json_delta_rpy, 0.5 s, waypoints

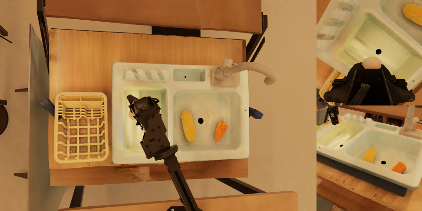R 351 157 126, 3 -5 -100, -78 -63 0, 31. Camera 342 260 796, 4 -22 -97, 2 -98 22

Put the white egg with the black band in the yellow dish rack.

{"arm": {"position": {"x": -27.8, "y": 124.8, "z": -40.1}, "rotation": {"roll": -2.6, "pitch": 2.5, "yaw": -12.9}, "grip": 0.48}}
